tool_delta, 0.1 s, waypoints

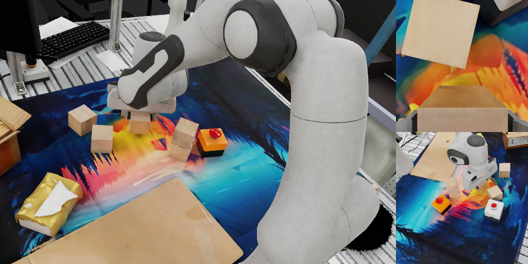R -10 726 780, 0 100 1, 99 0 14, 58. Camera 789, 16 68 71, 97 -23 0

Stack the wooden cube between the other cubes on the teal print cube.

R522493420500499499493
